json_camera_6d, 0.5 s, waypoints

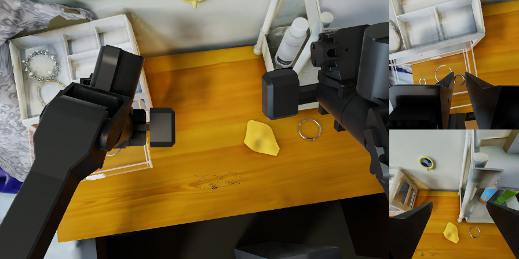R 169 -94 517, -16 -52 84, 98 -18 8, 86. L -127 -3 621, -5 -1 100, 100 -1 5, 15. Camera 754, 0 -29 -96
{"right": {"position": [0.169, -0.094, 0.517], "rotation": [-0.112, -0.833, -0.542, 0.980, -0.183, 0.078], "gripper": 0.086}, "left": {"position": [-0.127, -0.003, 0.621], "rotation": [-0.006, -1.000, -0.015, 0.999, -0.007, 0.050], "gripper": 0.015}}

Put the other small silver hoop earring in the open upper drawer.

{"right": {"position": [0.169, -0.094, 0.517], "rotation": [-0.111, -0.832, -0.544, 0.980, -0.183, 0.079], "gripper": 0.086}, "left": {"position": [-0.204, 0.027, 0.673], "rotation": [-0.123, -0.990, 0.072, 0.992, -0.120, 0.043], "gripper": 0.010}}
